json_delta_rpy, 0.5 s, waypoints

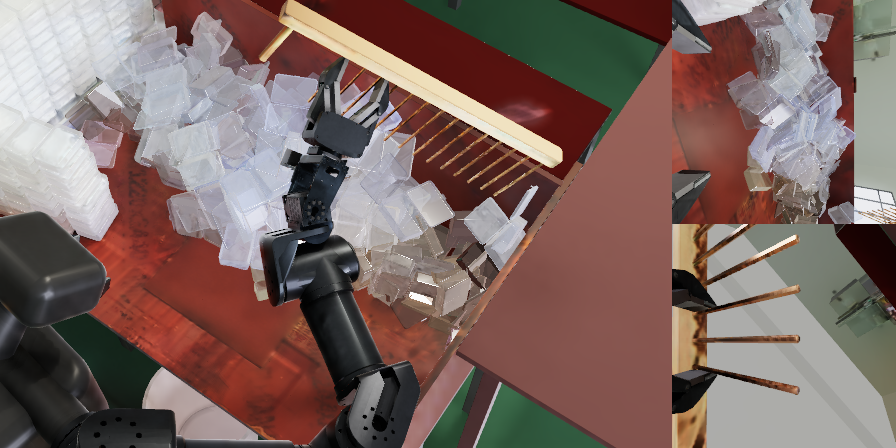R 604 -75 582, 84 26 47, -51 69 52, 61. L 248 233 152, 94 -14 -31, -15 -99 -1, 107. Camera -42 -631 1457, 41 38 -83, 69 -73 0

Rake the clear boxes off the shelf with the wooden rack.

{"right": {"position": {"x": -2.3, "y": 15.2, "z": 1.3}, "rotation": {"roll": 0.2, "pitch": -0.1, "yaw": 0.2}, "grip": 0.18}}
